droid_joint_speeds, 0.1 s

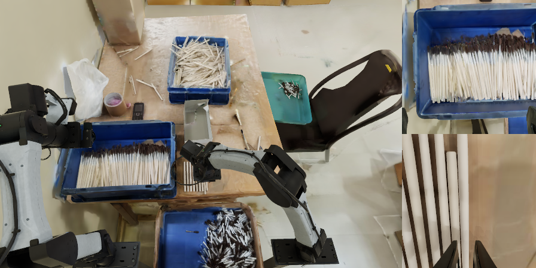R joints 52 126 88 -47 7 49, 278 -10 32, 14 -2 -99, 4 -100 2, 15. L joints 13 76 98 -84 6 11, 270 376 355, 48 0 -88, 2 -100 1, 98. Camera -112 26 950, 55 -2 -84, -2 -100 1

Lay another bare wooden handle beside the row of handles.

[-0.43, -0.26, 0.03, -0.24, -0.06, -0.23, 0.86, 0.00, 0.00, 0.00, 0.00, 0.00, 0.00, 0.00]
